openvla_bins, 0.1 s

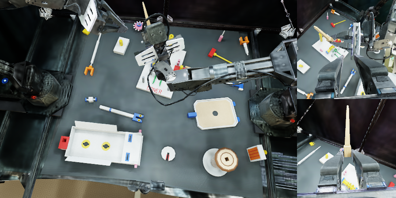R 9 -219 673, -26 -80 54, 94 -34 -6, 16. L -71 -196 552, 78 11 61, 36 72 -59, 20. Camera 802, 1 -38 -93

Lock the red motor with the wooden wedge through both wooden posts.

126 132 124 131 127 124 0 128 128 128 128 128 128 75
